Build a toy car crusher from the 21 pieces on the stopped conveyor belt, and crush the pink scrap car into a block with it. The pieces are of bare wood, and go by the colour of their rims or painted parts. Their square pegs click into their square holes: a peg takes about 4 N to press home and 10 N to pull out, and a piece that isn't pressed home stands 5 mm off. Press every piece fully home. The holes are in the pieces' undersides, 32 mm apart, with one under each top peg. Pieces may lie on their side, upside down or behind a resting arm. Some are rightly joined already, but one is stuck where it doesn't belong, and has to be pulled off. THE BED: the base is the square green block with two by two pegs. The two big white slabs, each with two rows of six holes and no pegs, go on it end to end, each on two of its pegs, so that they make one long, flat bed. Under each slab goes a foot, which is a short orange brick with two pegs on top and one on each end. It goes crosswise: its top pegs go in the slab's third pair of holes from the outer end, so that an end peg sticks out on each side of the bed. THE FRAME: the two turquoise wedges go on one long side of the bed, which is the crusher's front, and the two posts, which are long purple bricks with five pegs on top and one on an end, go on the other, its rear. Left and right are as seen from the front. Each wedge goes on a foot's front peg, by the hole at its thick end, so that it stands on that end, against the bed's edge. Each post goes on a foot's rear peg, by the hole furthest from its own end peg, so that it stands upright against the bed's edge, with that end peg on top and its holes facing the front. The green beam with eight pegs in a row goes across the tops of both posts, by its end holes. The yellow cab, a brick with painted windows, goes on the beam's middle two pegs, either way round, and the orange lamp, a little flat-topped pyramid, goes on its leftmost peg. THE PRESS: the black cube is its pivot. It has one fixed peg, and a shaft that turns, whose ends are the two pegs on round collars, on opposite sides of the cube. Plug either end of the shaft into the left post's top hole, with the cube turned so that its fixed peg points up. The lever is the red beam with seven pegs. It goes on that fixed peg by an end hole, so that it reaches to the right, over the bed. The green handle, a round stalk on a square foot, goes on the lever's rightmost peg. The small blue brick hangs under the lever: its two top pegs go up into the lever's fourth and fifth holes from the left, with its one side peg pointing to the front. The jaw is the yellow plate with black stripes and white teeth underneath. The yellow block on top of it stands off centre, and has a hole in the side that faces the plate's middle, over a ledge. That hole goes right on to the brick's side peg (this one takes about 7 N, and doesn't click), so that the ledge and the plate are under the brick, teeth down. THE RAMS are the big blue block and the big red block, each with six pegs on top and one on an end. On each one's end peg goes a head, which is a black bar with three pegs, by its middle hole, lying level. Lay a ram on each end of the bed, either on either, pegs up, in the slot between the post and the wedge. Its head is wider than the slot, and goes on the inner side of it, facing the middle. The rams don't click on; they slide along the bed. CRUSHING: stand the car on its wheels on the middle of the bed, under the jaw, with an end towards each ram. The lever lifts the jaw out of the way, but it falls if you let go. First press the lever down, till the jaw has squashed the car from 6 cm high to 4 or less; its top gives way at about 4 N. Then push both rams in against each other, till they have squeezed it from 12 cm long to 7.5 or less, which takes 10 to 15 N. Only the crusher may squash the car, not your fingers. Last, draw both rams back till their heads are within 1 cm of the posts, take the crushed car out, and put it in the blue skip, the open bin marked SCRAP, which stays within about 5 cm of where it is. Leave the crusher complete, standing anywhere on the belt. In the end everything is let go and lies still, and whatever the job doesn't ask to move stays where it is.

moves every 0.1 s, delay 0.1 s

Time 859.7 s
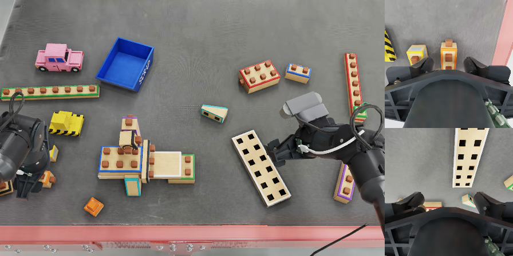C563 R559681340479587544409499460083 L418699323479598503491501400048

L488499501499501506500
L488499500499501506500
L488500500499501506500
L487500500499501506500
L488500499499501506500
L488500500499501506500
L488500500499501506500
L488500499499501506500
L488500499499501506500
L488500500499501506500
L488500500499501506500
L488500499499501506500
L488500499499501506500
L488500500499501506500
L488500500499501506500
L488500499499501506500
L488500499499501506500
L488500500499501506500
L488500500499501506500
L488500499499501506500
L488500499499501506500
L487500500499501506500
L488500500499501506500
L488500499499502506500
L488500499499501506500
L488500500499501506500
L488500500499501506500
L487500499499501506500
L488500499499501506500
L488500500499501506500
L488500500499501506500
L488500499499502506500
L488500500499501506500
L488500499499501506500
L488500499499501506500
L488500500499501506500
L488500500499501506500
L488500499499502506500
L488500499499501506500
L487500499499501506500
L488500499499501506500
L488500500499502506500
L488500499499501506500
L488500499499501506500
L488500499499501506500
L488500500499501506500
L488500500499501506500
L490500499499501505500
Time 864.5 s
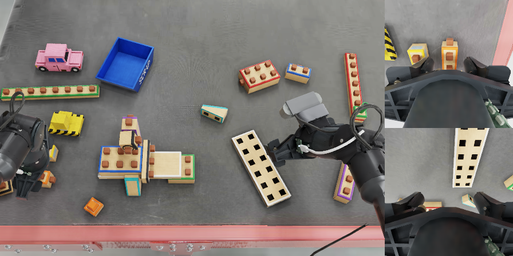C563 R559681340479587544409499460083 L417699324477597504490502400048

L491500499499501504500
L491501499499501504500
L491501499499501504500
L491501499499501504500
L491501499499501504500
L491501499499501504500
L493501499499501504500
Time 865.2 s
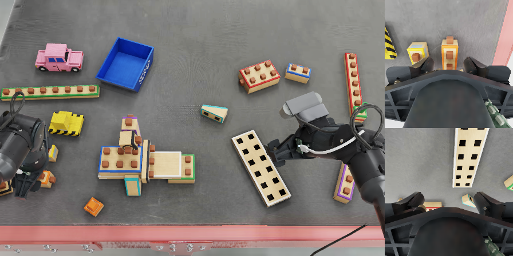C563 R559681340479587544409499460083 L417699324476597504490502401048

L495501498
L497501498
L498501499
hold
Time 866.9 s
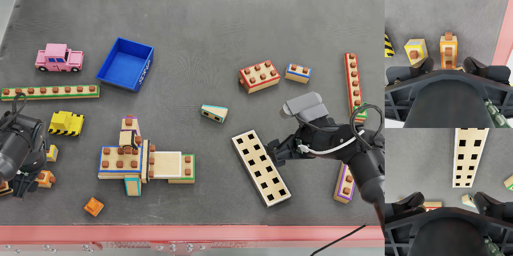C563 R559681340479587544409499460083 L415699323473596503489500401048

L497514501
L498515504
L499514504
L500509504
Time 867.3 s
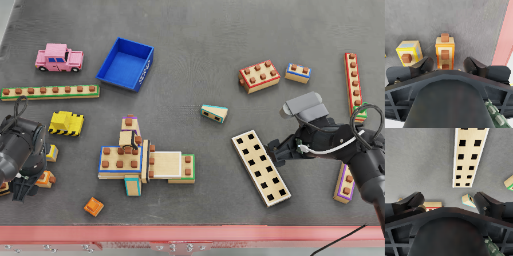C563 R559681340479587544409499460083 L414704322474597500490498401048

L499507504
L499507505
L499508504
L499506504
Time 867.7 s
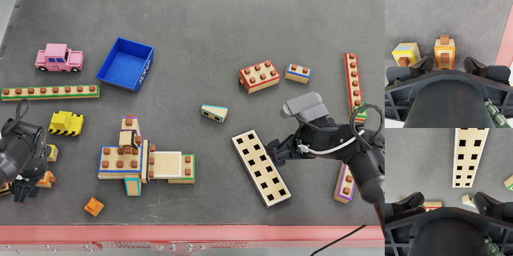C563 R559681340479587544409499460083 L413707322474597501489498401048

L499506504
L499506504
L500504504
L501502504
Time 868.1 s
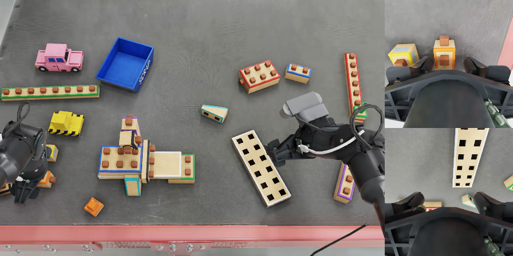C563 R559681340479587544409499460083 L413708322474597501489498401048

L501500504
L501500504
L501500504
L501500504
L501500504
L501500504
L501500503
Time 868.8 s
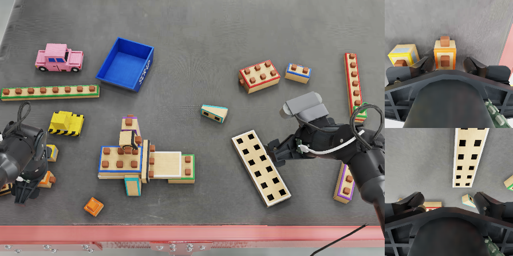C563 R559681340479587544409499460083 L413709323474597501489499401048

hold
hold
hold
hold
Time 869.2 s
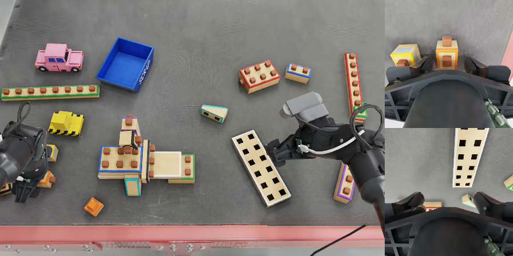C563 R559681340479587544409499460083 L413709323474597502489499401048

L500500500500499500460
L500500500500499500460
L500500500500500500467
L500500499500500500470
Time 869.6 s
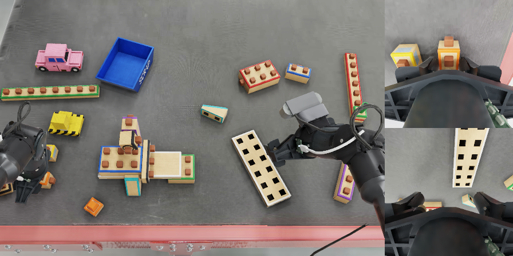C563 R559681340479587544409499460083 L413709323474597502490500401031

L500500499500500500470
L500500500500500500470
L500491499
L500481499
L502466501503501500490
L504453503508502499490
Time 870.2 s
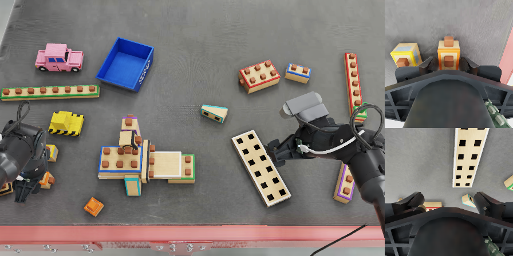C563 R559681340479587544409499460083 L413706323474596502490500400031

L510443507514506498490
L515439509518509498490
L521437512520512498490
L524436515521513498490
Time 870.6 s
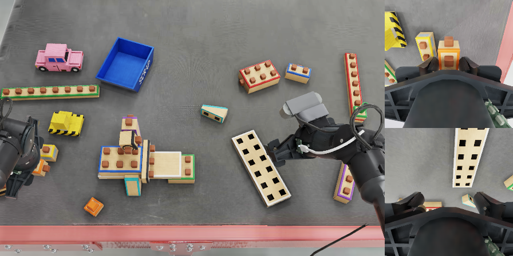C563 R559681340479587544409499460083 L416688326475595521484517403031

L529437517521516498490
L533436518521518498490
L538437519521520498490
L541438519520521498490
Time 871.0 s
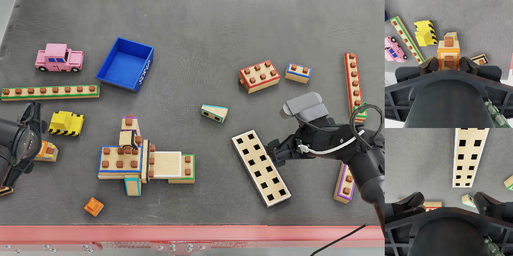C563 R559681340479587544409499460083 L423673331480590539471533410031

L545441516519522498490
L549442514519523498490
L552446510517524499490
L555449507516524499490
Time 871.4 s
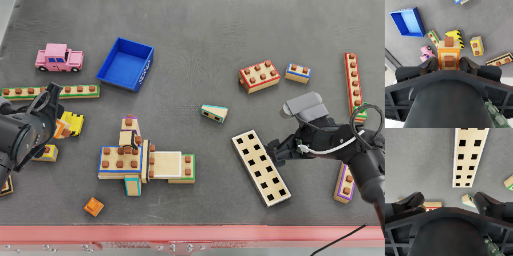C563 R559681340479587544409499460083 L436658335491582556452546425031

L553457503513523499490
L551464501511522499490
L544472501509518499490
L545479500508518500490
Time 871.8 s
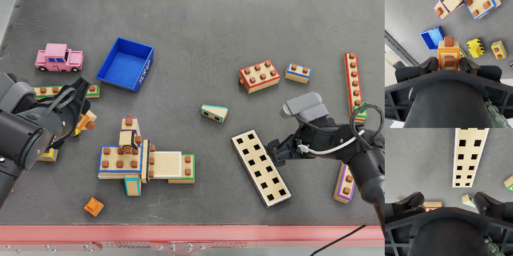C563 R559681340479587544409499460083 L451648336504577563437551442031

L548483498507519500490
L545484498507518500490
L546487496506518500490
L547491493505518501490
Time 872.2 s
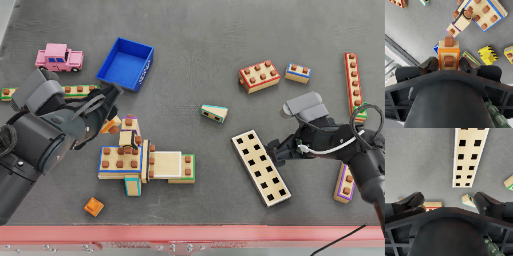C563 R559681340479587544409499460083 L465647334514577562425549455031

L546493492504517500490
L545497490503517501490
L545500489503517501490
L545502488502517501490
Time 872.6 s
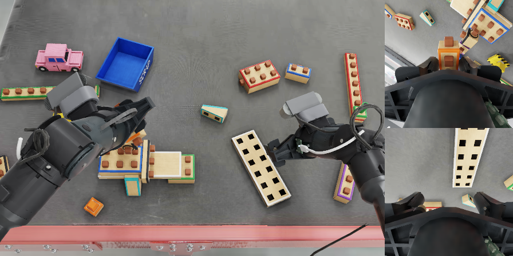C563 R559681340479587544409499460083 L476650330519580558417544466031

L543506487501516501490
L542509486501515502490
L541510484500514502490
L539514484500514503490
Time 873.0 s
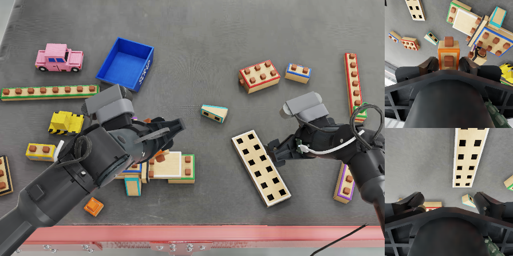C563 R559681340479587544409499460083 L487657325522584550410538476031

L536516484499513504490
L535517484499513504490
L532520484499512504490
L530521484498511504490
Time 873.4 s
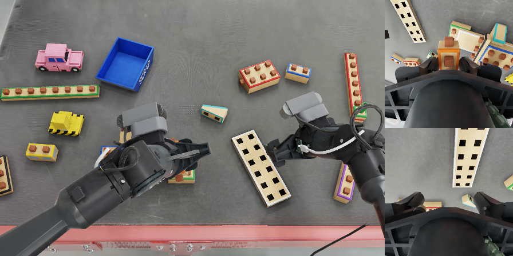C563 R559681340479587544409499460083 L497666320520588542405528485031

L529522484498510505490
L522512490499508502490
L521513490499507502490
L521515490499507503490
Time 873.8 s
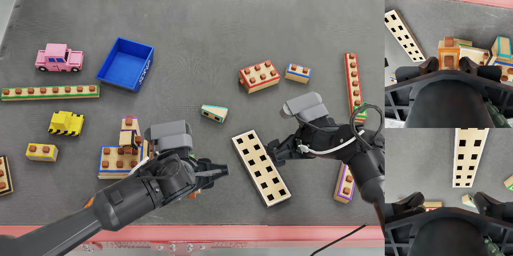C563 R559681340479587544409499460083 L503677315515592536402519492031

L525521487498508504490
L520512491499506502490
L519513493499506502490
L519513494499506502490
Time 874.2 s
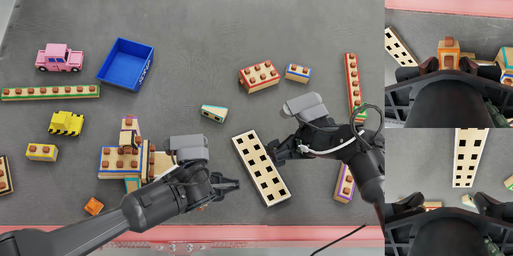C563 R559681340479587544409499460083 L508687312509595530401510496031

L519515493499506502490
L517512493499505502490
L516506495500504500490
L514502497500503499490
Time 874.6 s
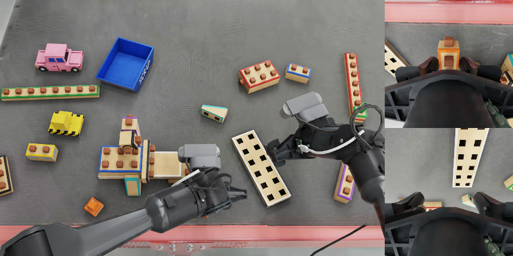C563 R559681340479587544409499460083 L512696310503596526400503500031

L512499498501503498490
L511496498501502498490
L511494498501502498490
L511493498501503497490
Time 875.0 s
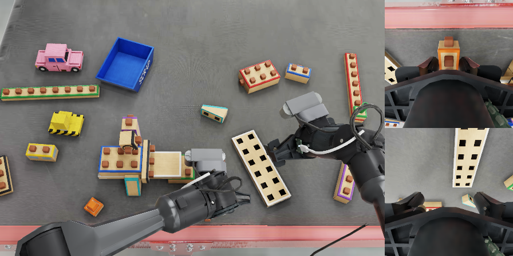C563 R559681340479587544409499460083 L513701310500597525400500501031

L510493499501503497490
L510493499501502497490
L509491499501502497490
L508488498501502496490
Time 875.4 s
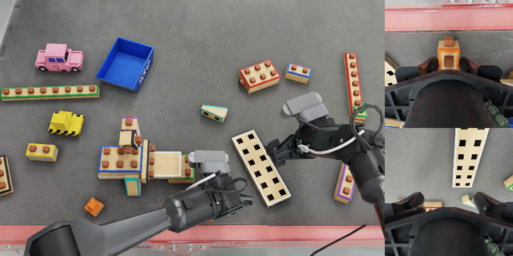C563 R559681340479587544409499460083 L515704310498597524400498501031

L507486499502502496490
L507485499502502496490
L507485499502502496490
L507485499502502496490
L507484499502502495490
L507484499502502495490
L507484500502502495490
L506484499502502496490
L506484499502502496490
L506484499502502496490
L507484499502502495490
L507484500502502495490
L507484500502502496490
L506484499502502496490
L506484499502502496490
L507485499502502495490
L506485500502502495490
L506485500502502496490
L505485499502502496490
L505485499502502496490
L506485499502502496490
L505485499502502496490
L505485499502502496490
L505485499502502496490
L505485499501502496490
L505485499502502496490
L505485500502502496490
L505486499501501496490
L505486500501501496490
L505485500502501496490
L505485500502501496490
L505486500501501496490
L505486500501502496490
L505485500502502496490
L505485500502501496490
L505486500501501496490
L505486500501501496490
L505485500502501496490
L505485500502501496490
L505486500501501496490
L505486500501501496490
L505486500502501496490
L505486500502501496490
L505486500501501496490
L504486500501501496490
L504486500502501496490
L505486501502501496490
L504486500501501496490
L504486500501501496490
L504486500501501496490
L504486500501501496490
L504486500501501496490
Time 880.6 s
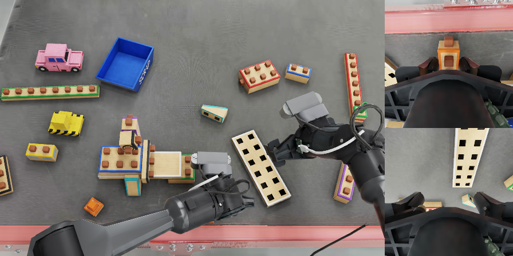C563 R559681340479587544409499460083 L515704309499597524400498502031

L504488500501501497490
L504489500501501497490
L503489500501500497490
L503490500501500497490
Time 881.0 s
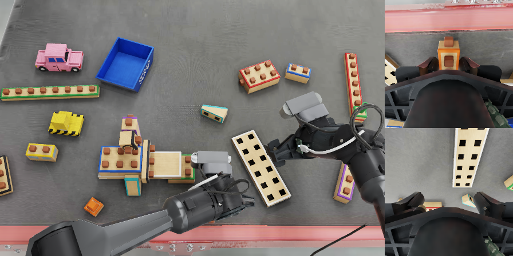C563 R559681340479587544409499460083 L516703309499597524400499503031

L503490500501500497490
L503490500501501497490
L503490500501501497490
L503490500
L503490500
L503491500
L503491500
L503490500
L503491500
L503491500
L503490500
L503496500
L503501501
L503504501502501498490
L503505501
L503505501
L503506501
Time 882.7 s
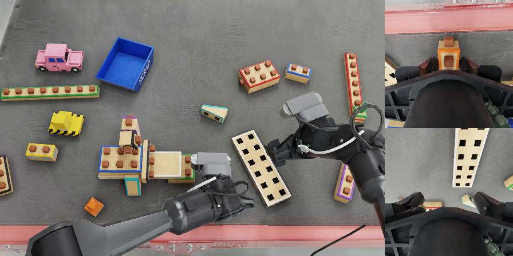C563 R559681340479587544409499460083 L516705309500597525400499504031

L504505501
L503505501
L503505501
L503503501
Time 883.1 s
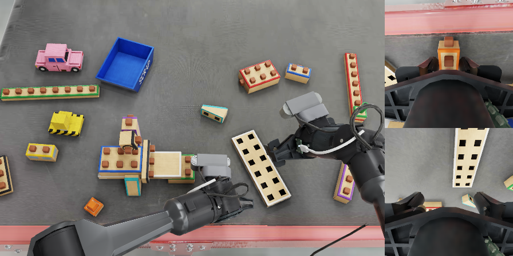C563 R559681340479587544409499460083 L516707310500597525400499504031

L503501501
L503500501
L502499501
L502499500
L502499501
L502499501
L503498501
L503498500
L502498501
L502498501
L502498501
L503498501
L503498500501500499515
L502498500501500499515
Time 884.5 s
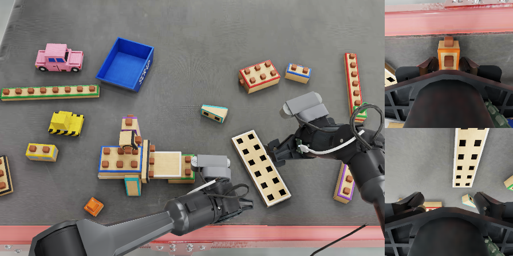C563 R559681340479587544409499460083 L516708310500597525400499504032

L502499500501500499513
L502499500
L502499500
L502499500
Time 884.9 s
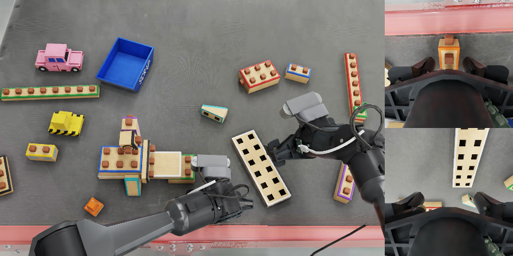C563 R559681340479587544409499460083 L516708310501597526400500504045

L502499500
L502499500
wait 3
R499501500 L500490497
R498503501 L499481495
R497505501 L500470494498499497500
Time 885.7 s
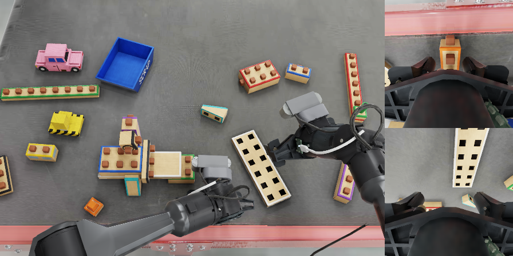C563 R559681340479587545409499460083 L517707309501596526400500504045

R497506501 L501460494497497494500
R496508500 L502460494492495490500
R496509499 L501465494487494487500
R496510498 L500471493484493485500
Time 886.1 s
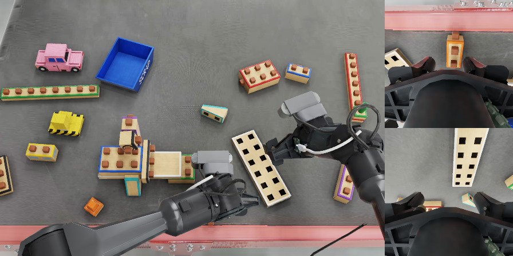C563 R558682341479587545408499460083 L518696307509597521400509499045

R496510499 L500473493483492483500
R496510499 L501473492482492482500
R495511499 L503473490482493482500
R495511499 L505473490482494481500
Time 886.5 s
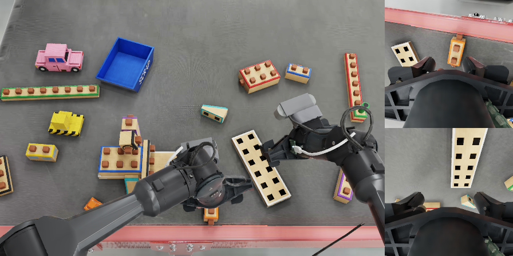C563 R557683341479587545408499460083 L517690307522597508403523487045

R495512499 L506472491483494480500
R496510499 L507474492485494482500
R497509498 L508476493488495483500
R498507498 L510477494489495485500
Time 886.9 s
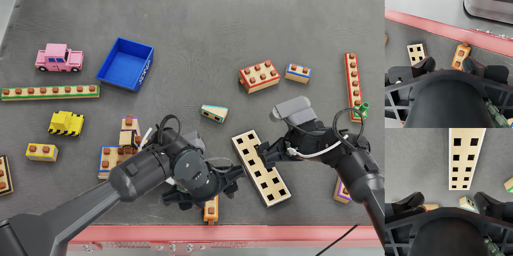C563 R555686341479587545408498460083 L517683305539592495411536474045

R498507498 L510478495490496485500
R497508499 L511477495490495484500
R497509499 L511475495490495484500
R497509499 L511474496489495484500
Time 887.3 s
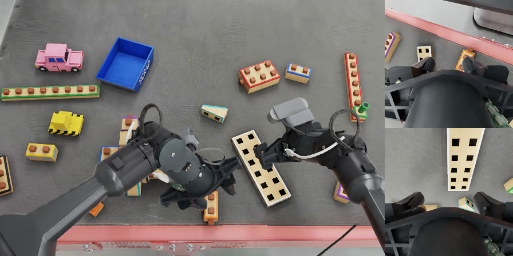C563 R554687341479587545408498460083 L518679304548587491416543468045

R497509498 L512473497489495483500
R497508498 L511473497489495483500
R497508498 L511472497489495483500
R497508499 L512470498489494482500
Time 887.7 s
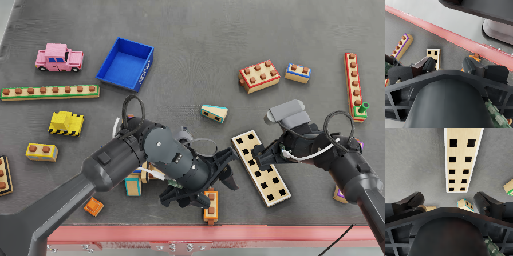C563 R553689341479587545408498460083 L519673304559580487424550459045

R496509499 L512469499489494482500
R496509498 L511468500489494482500
R497509498 L509468501490494482500
R497508498 L509467502490494482500
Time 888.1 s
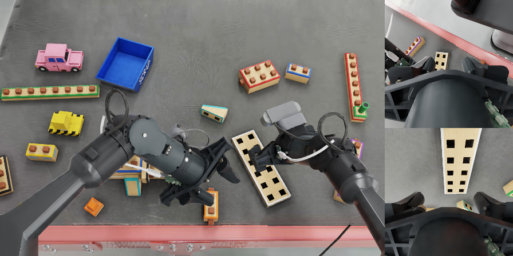C563 R551691341479587545408498460083 L520668305569571485433555451045

R497508498 L509467502490494482500
R496509498 L505461505489492479500
R495510498 L501456508488490477500
R495511498 L498453511488489476500
